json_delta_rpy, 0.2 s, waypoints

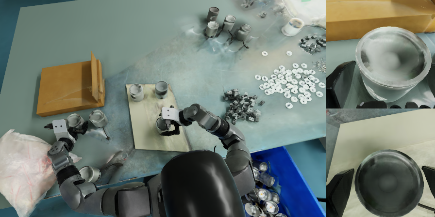R 247 18 59, 11 72 -68, 99 -16 -1, 81. L 335 381 34, 85 -15 -50, -16 -99 2, 80. Camera 30 54 712, 40 -8 -91, -20 -98 0

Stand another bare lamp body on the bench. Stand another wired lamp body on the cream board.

{"right": {"position": {"x": -1.7, "y": -13.4, "z": 24.2}, "rotation": {"roll": -0.3, "pitch": 0.1, "yaw": -0.3}, "grip": 1.00}, "left": {"position": {"x": -8.5, "y": 1.1, "z": 24.1}, "rotation": {"roll": 0.3, "pitch": -0.7, "yaw": -0.4}, "grip": 1.00}}
